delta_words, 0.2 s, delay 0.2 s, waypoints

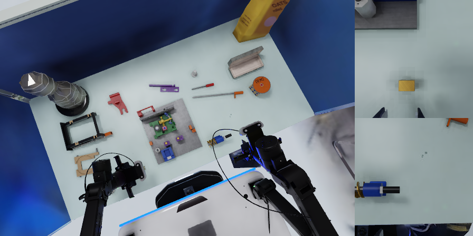R 253 774 34, -17 88 44, 93 0 36, 21. L -175 910 -87, 45 87 19, 37 1 -93, 26. Camera 968, 0 99 15, 100 0 0

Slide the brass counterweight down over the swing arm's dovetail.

R right 1 tipaway 0 close 1 L left 6 up 14 near 6 tipnear 1 tipright 1 close 1
